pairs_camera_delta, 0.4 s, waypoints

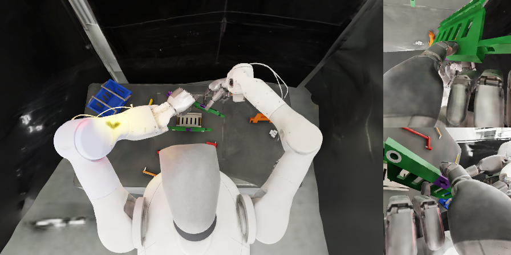R 69 -97 1033, -43 83 36, 9 44 -89, 32, tips -49 -73 199, -46 -113 199, -25 -77 96, -5 -80 91, 13 -87 82. L 6 -113 1018, 31 -11 95, 42 -87 -24, 15, tips -42 83 193, -42 107 193, -25 77 98, -4 79 93, 14 85 83. Camera 1210, 0 -32 -95

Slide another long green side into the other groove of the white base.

R: position x=+5 y=-9 z=-4 rotation rx=+0.0 ry=+0.1 rz=-0.1 grip=+3 thumb thumb_x=+0 thumb_y=-1 thumb_z=+0 index index_x=+0 index_y=+1 index_z=+0 | L: position x=+0 y=+0 z=+0 rotation rx=+0.1 ry=+0.0 rz=+0.0 grip=-15 thumb thumb_x=+0 thumb_y=+0 thumb_z=+0
